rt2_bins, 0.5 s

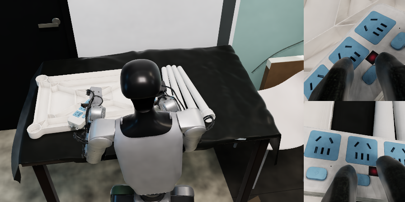R 354 -93 101, 82 0 -57, 20 -93 29, 16. L 347 224 97, 79 31 -53, 18 -94 -28, 15. Camera -676 42 1019, 74 -6 -66, -9 -100 -1

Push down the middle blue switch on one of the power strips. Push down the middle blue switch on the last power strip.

0 108 127 141 127 114 128 0 109 122 142 134 117 129 2
